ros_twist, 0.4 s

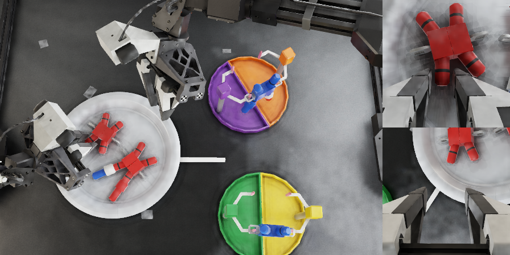R 71 56 139, -56 23 -79, 76 53 -39, 36. L 41 208 17, 43 -49 -76, -75 -66 0, 20. Camera -160 2 802, 28 0 -96, 0 -100 0

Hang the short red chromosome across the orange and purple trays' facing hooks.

right_twist: {linear: {x: -0.028, y: 0.046, z: -0.098}, angular: {x: 0.51, y: -0.11, z: 0.44}}
right_gripper: {position: 0.037}
left_twist: {linear: {x: 0.000, y: 0.000, z: 0.000}, angular: {x: 0.00, y: 0.00, z: 0.00}}
left_gripper: {position: 0.019}
